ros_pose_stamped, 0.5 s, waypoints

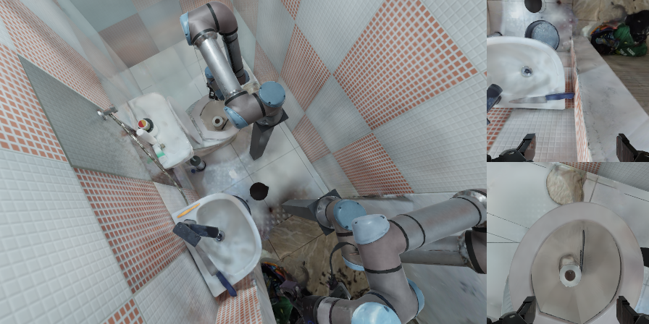R 121 -687 726, 1 1 -100, -30 95 0, 88. L 373 358 1534, 46 2 -89, -3 100 1, 88. Camera 332 32 2267, -8 -14 -99, -86 51 0
right_pose: {position: {x: 0.1211, y: -0.6867, z: 0.7261}, orientation: {x: -0.152, y: 0.988, z: 0.003, w: 0.004}}
right_gripper: {position: 0.0876}
left_pose: {position: {x: 0.3730, y: 0.3578, z: 1.5340}, orientation: {x: -0.012, y: 0.971, z: 0.008, w: 0.238}}
left_gripper: {position: 0.0876}

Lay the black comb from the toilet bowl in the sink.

right_pose: {position: {x: 0.1165, y: -0.6834, z: 0.7158}, orientation: {x: -0.159, y: 0.987, z: -0.001, w: 0.000}}
